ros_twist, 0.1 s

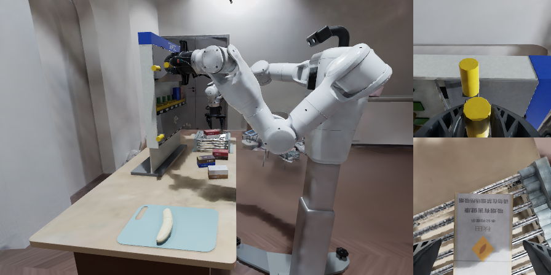R 498 -489 125, -6 -18 -98, -95 31 0, 74. L 610 91 497, 87 -50 0, 0 0 100, 20. Camera 317 903 447, 17 -95 -27, -98 -17 0

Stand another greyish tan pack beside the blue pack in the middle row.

right_twist: {linear: {x: -0.004, y: -0.004, z: -0.017}, angular: {x: 0.00, y: 0.00, z: 0.00}}
right_gripper: {position: 0.075}
left_twist: {linear: {x: 0.000, y: 0.000, z: 0.000}, angular: {x: 0.00, y: 0.00, z: 0.00}}
left_gripper: {position: 0.016}
